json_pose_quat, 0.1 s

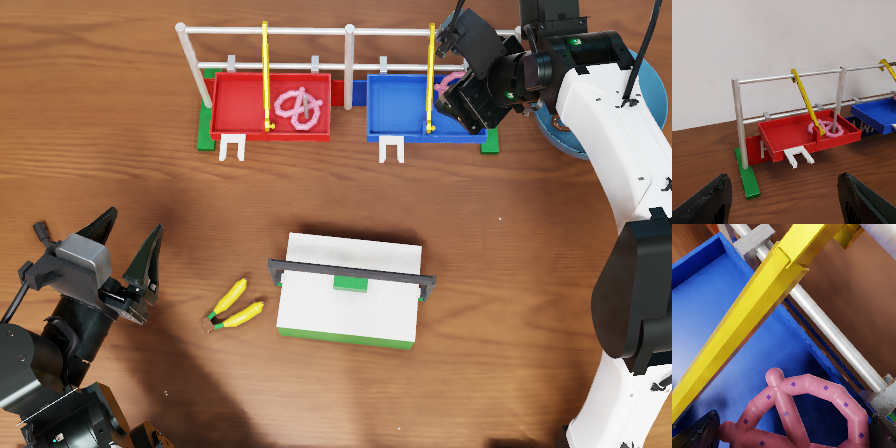R 484 -123 146, 36 43 -82, 76 -65 -1, 67. L 256 255 239, 93 -36 -3, -36 -93 0, 51. Camera 28 32 901, 33 1 -94, 1 -100 -1
{"right": {"position": [0.484, -0.123, 0.146], "rotation": [0.128, -0.869, -0.397, -0.267], "gripper": 0.067}, "left": {"position": [0.256, 0.255, 0.239], "rotation": [0.128, 0.707, -0.129, 0.684], "gripper": 0.051}}

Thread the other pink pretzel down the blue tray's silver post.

{"right": {"position": [0.478, -0.125, 0.136], "rotation": [0.130, -0.872, -0.392, -0.264], "gripper": 0.065}}
